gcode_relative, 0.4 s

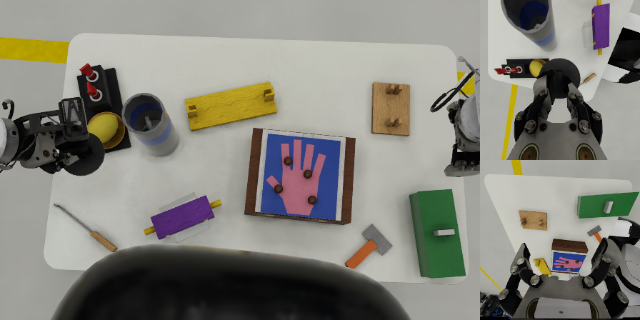R 415 -400 242, 2 -14 -99, -99 -10 0, 123. L 340 314 241, 15 -48 -87, -95 -31 1, 13. Camera 170 -9 1092, 20 2 -98, 8 -100 0

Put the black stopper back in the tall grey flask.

T2 G91 G1 X29.4 Y-35.7 Z53.8 A0.0 B-0.1 C3.7 S0.0
